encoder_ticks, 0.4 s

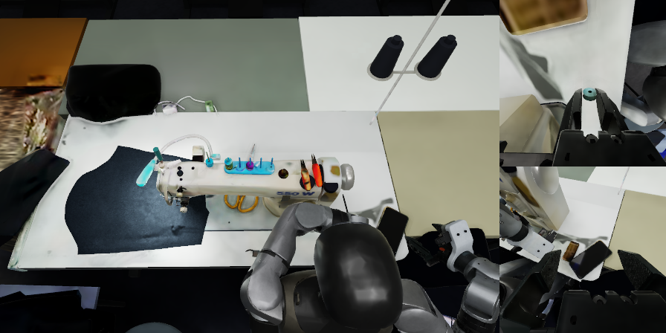R joints 27 -41 -71 -45 32 70 69, 162 -278 184, 72 32 -61, 37 -93 -5, 82. L joints -99 -12 -92 23 -81 75 -6, 166 -91 24, 1 1 -100, -99 17 -1, 18. Camera -24 157 937, 45 0 -90, 0 -100 0
2354,1587,1245,1538,2411,2844,2832,82,920,1915,997,2304,1122,2899,1985,18

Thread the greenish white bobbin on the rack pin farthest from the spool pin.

2354,1587,1245,1538,2411,2844,2832,82,924,2124,1189,2095,964,2898,2170,0
